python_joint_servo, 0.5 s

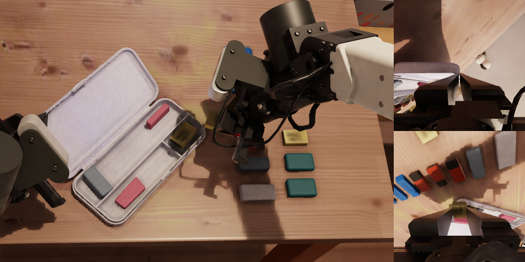R joints 15 100 58 -32 -18 -50, 324 -152 52, 16 38 -91, -93 37 -1, 23. L joints -44 92 21 43 -22 34, 311 98 74, 84 -28 -46, 53 57 63, 2. Camera -22 4 696, 45 -16 -88, -6 -99 15
right.servo_j([0.269, 1.742, 1.019, -0.554, -0.316, -0.874])
right.gripper.move(0.023)
left.servo_j([-0.770, 1.608, 0.372, 0.744, -0.391, 0.589])
left.gripper.move(0.002)

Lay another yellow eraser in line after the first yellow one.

right.servo_j([0.003, 1.876, 1.178, -0.764, -0.415, -1.368])
right.gripper.move(0.013)
left.gripper.move(0.000)
